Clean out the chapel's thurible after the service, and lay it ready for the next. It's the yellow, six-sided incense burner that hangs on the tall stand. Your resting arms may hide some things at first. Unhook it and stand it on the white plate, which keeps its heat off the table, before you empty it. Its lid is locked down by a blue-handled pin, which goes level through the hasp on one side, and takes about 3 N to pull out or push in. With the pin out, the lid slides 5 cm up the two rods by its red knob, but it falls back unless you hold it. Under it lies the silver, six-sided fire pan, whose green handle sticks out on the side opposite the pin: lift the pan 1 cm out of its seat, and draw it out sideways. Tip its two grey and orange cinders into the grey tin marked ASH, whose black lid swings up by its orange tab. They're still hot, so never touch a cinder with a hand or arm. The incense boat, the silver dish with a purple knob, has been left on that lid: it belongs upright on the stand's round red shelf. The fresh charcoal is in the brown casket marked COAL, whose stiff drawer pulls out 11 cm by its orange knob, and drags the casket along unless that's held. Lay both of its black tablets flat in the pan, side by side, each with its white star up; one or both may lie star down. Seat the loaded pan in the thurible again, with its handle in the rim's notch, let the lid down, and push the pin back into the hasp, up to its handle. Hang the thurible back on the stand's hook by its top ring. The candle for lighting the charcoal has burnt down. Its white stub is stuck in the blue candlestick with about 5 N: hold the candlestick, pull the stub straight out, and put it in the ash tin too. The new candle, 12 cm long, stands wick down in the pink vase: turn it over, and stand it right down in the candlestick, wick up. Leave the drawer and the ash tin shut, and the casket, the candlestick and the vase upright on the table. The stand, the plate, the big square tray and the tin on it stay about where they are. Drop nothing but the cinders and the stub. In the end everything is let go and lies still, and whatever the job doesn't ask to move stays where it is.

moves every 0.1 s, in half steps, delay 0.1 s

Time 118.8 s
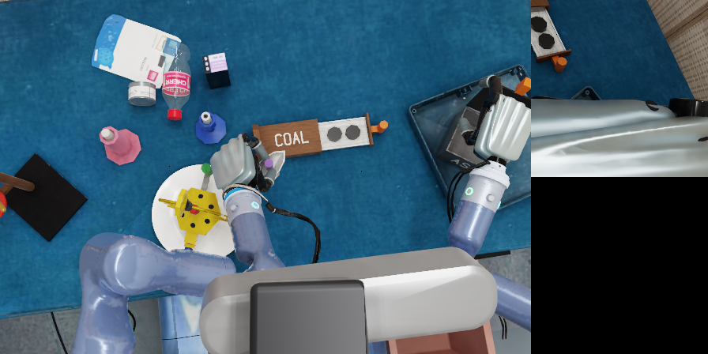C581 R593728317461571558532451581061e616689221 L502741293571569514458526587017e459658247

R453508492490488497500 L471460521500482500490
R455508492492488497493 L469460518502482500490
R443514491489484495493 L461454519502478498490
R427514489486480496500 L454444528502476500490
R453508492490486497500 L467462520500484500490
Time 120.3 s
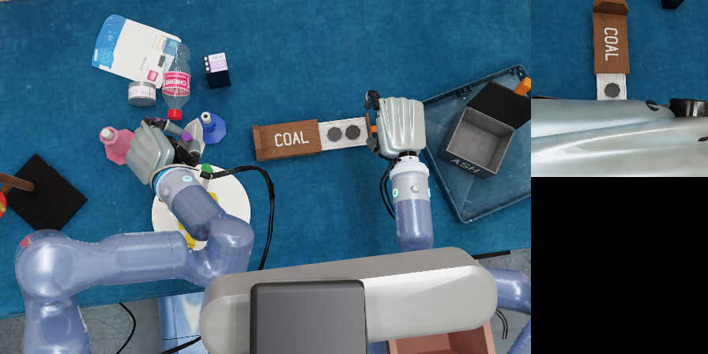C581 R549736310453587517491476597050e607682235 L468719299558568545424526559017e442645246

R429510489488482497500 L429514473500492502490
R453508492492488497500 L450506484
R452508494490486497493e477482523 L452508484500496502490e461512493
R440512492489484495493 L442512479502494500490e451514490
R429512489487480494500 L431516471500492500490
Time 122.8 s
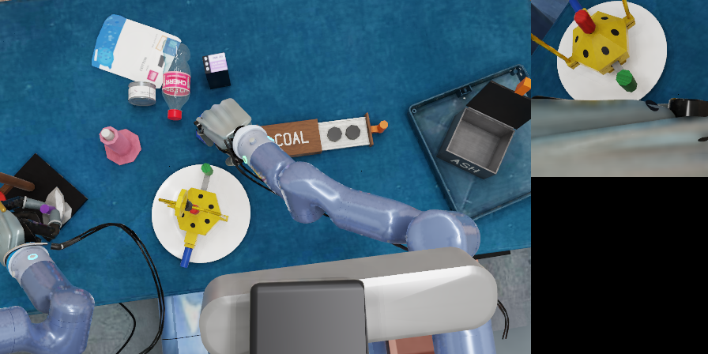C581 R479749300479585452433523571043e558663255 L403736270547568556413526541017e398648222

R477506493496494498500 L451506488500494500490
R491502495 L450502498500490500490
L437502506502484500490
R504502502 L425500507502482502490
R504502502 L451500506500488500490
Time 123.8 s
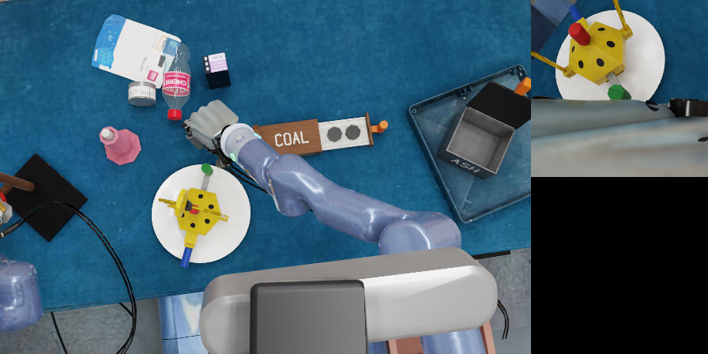C581 R474749299482584449430526567043e551661253 L374738270532569565405525520017e393644215

L474496511500492500490
L481496510502494500490
L485496510502496500490
L487498508500496500490
L489500507500496500490
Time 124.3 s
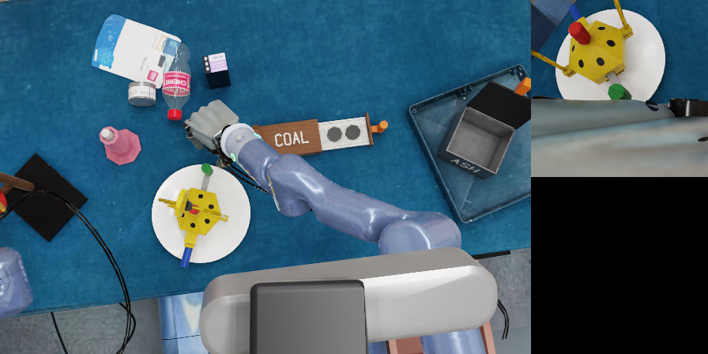C581 R474750299482584449430526567043e551661253 L367737273527569567404525513017e394644215

L491500509502496500490
L489498509502496500490
L493498507
L498500504
hold
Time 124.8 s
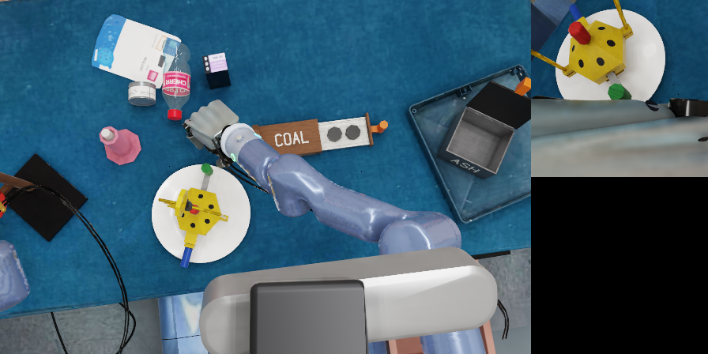C581 R474750299482584449430526567043e551661253 L364737274525569568404525511017e394645215

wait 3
R497512492 L500510502
R494526483 L499522504
R494522483 L502518500
R496516487 L500514498
R495516489 L498512498
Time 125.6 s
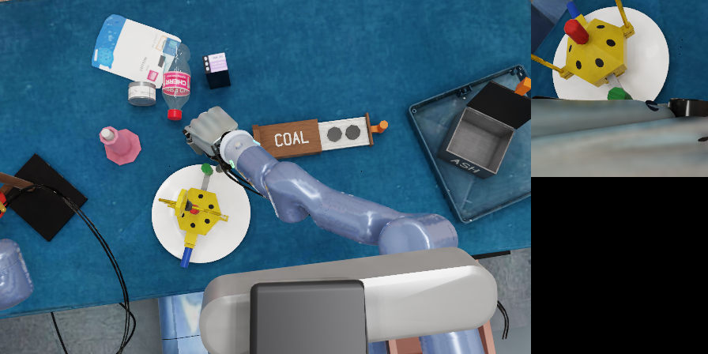C581 R474753297482584449431526567042e551664253 L365740275526568569404525511017e394647216

R496520485 L498514498
R496514487 L498510498
R495510491 L500506498
R495510491 L501506496
R495512489 L501506496
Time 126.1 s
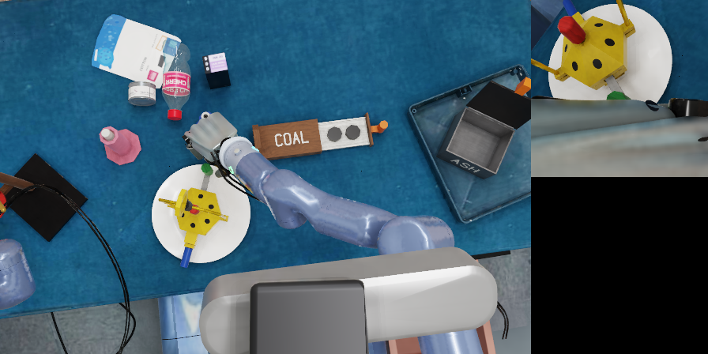C581 R473757295482584449431526567042e551668253 L364742275525568569404524511017e394649217

R495512491 L501506494
R495510491 L501506494
R497504496500500502461 L501506494498498498529
R498500500500500502461 L501504494498498498529
R498500498500500500487 L503504494498500498519
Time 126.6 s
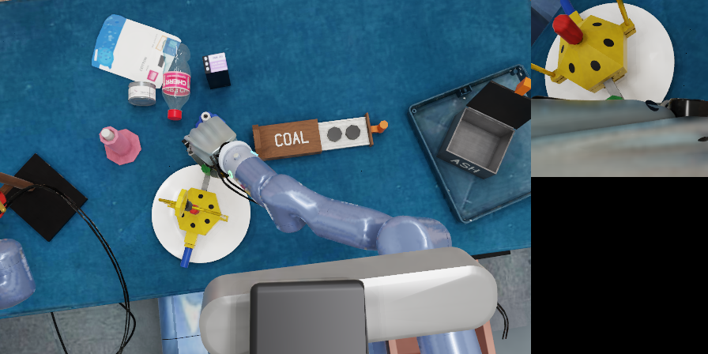C581 R472759294482584449430526567018e551670253 L364742275525568569404524511018e394649217

R497500496500500500487 L500502498498500500506
R497500496500500500487
R497500496
R497500496
R497500496
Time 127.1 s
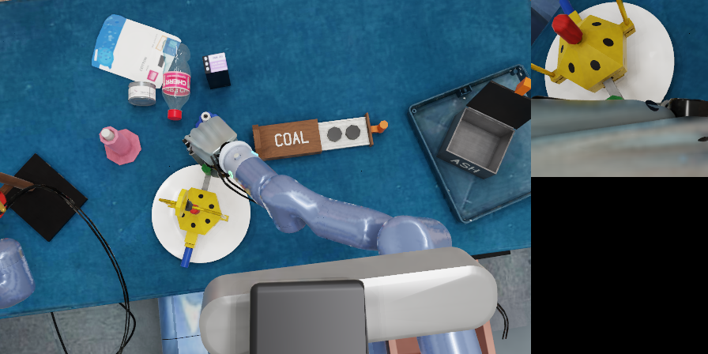C581 R473759294482584449431526568018e552670253 L364742274525569568404525510034e394649217

R497500496
R497500496
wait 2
R509500495498514502490
R521500491498532502490
R531500494500538498490
R532498498502540498490
R529498494502540498490
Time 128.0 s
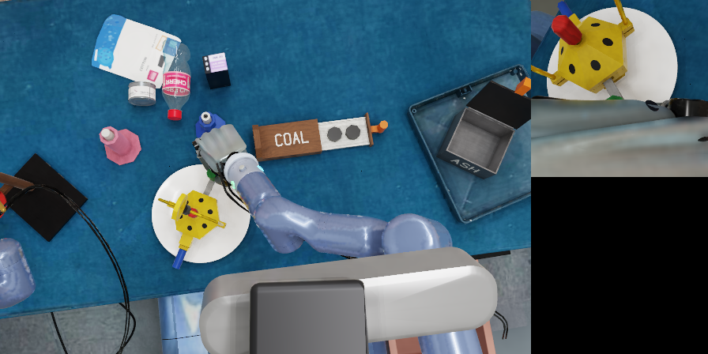C581 R476759291470583453446526580019e552672253 L365742274525569568404525510034e394649217

R529498492502538498490
R528498489502540498490
R526498487502540498490
R524498483502538498490
R523500481500540498490
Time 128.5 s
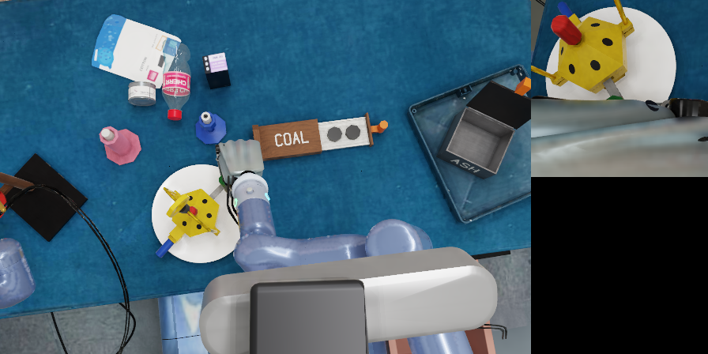C581 R482759287456583467478526594019e547675251 L364742274525569568404525510034e394649217

R513500490500524498490
R511498491500520498490
R513498490500524500490
R514500488500524498490
R509500495500514498490
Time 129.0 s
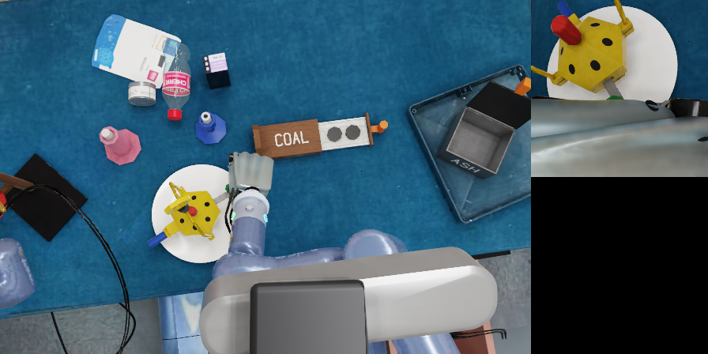C581 R485759284450583477498526597019e540677249 L364742274525569568404525510034e394649217

R507498495500514500490
R509500493500518500490
R509498491502520498490
R509498489502522498490e470492486
R509498495500514500490e479486491
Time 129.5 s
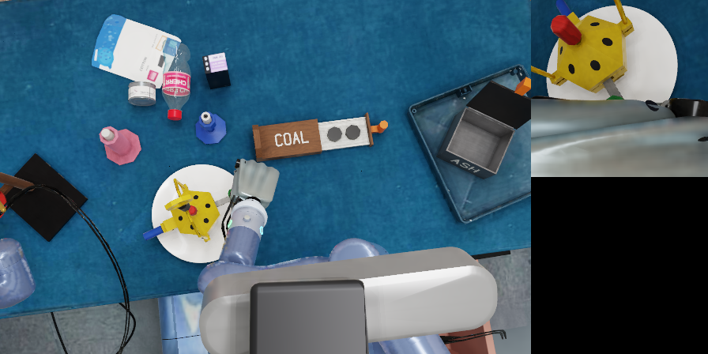C581 R486759281447584485513526596019e535678246 L364742274525569568404525510035e394649217

R506498503500504498528
R505498505500500498528
R503498504500500500517
R503500504500500500505
R503500504
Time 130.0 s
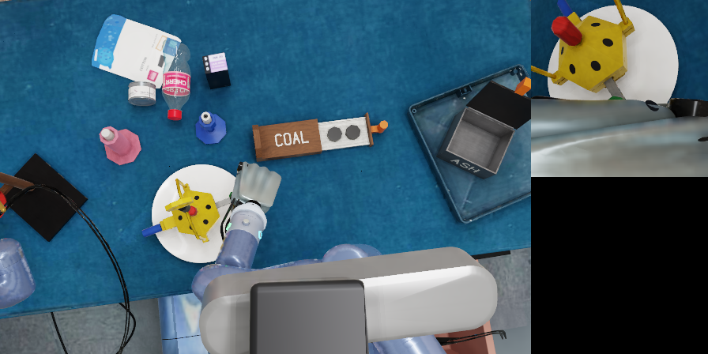C581 R487759280446583487518526595034e533676245 L364742274525569568404525510035e394649217

R503500504
R503500504
R503500504
R503500504
R503498504
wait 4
R514480502 L494482483
R526458505 L488466466
R522438505503496506500 L497462459501506504500
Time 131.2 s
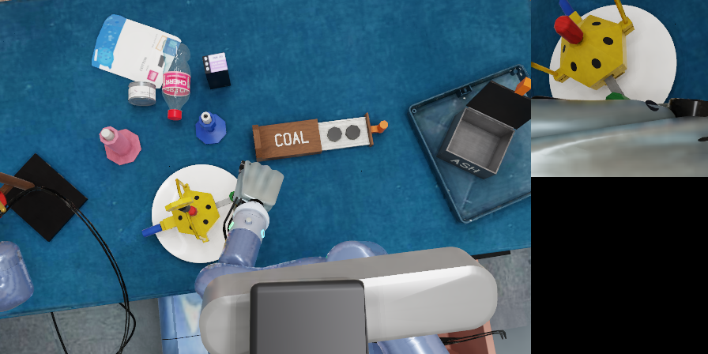C581 R488758280447584487517526595035e534675246 L365742273526569568404526510035e394648216

R510432497504492513500 L515470464501514506500
R506442497505492511500 L518480470499514504500
R504440499504490513500 L525488477499516506500
R501434494506488515500 L540496483499522508500
R502430496506490515500 L546502484497524508500
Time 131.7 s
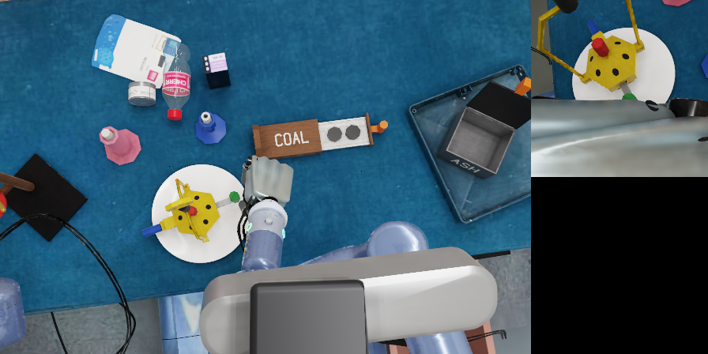C581 R491740279440579485507524597035e546665252 L369735264530570565405521522035e392641209

R503438492506486517500 L555506483499528510500
R507440493507484521500 L565510480499530510500
R504464497506490513500 L544508485497520506500
R510504499506490515500 L543510491499520506500
R519532492507482521500 L558516489499526510500
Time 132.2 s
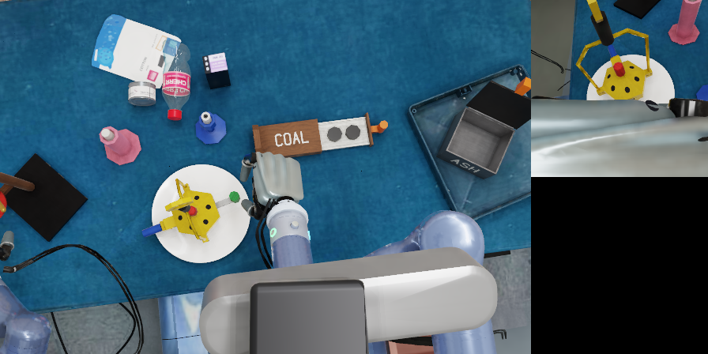C581 R493728278433572483495519598035e557659254 L381736261538573557410516540035e391645209

R523530495504486513500 L552518488499522506500
R510538501504488513500 L547520492499520506500
R505556507507484521500 L557526493499524508500
R510560501506484515500 L557526493499522504500
R497556508506484515500 L555522495499522506500
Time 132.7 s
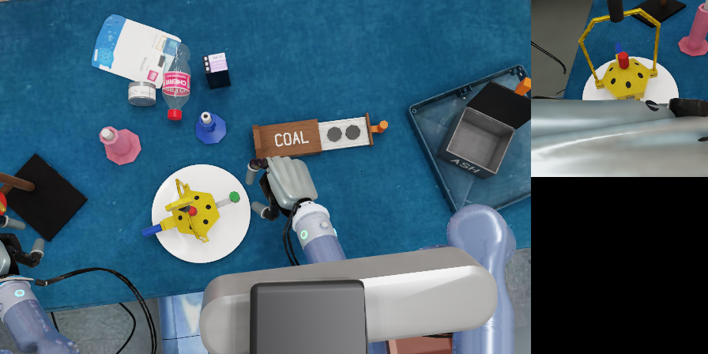C581 R497739278424561477478510597035e573670254 L395741259543577547420509560035e391658213

R482558518508484519500 L557526493499524508500
R486560514506484515500 L559526495499522506500
R485544508505486511500 L557526497499522506500
R487536508503490510500 L563526498499526508500
R489528507503492508500 L557524497499522506500e514546502
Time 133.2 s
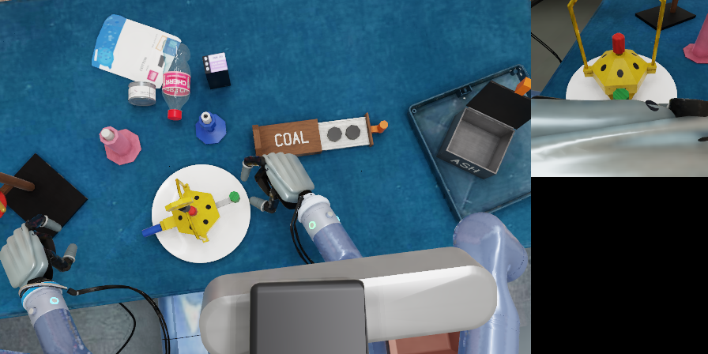C581 R494751282420553471467502594035e581681251 L407747258546580538432505573035e394669216

R496516501 L558522501499522506500e516544500
R496504498 L562524504499522506500
L564524504499522504500
L560522508499520504500
L553518509499516506500
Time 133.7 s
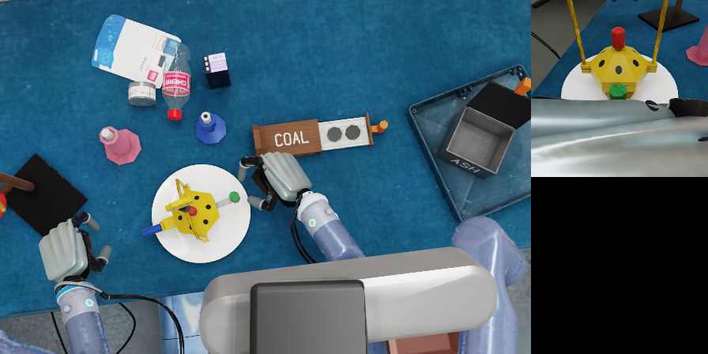C581 R493755283419550469464500593035e582685249 L422754258547584527448502585035e400680219

L547514510501514504500e516528500
L537512509502510502500e507522493
L530510506500508500500
L520506503
L516504504
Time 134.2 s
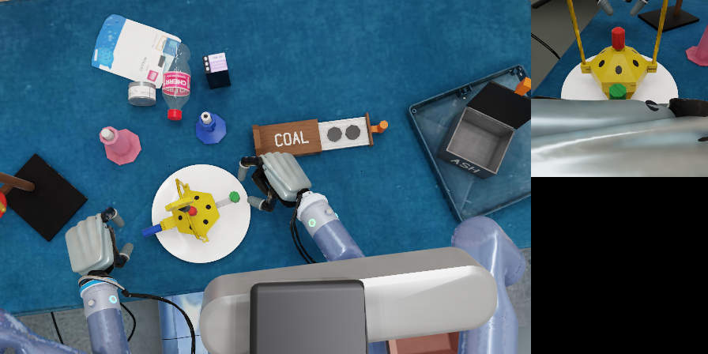C581 R493755283419550469464500593035e582685249 L433757259546586521458500591035e404686220

L515504506500504500500
L515504506e499508492
L516504504500504500500e496508487
L516504502500504498500
L514504504500504500500
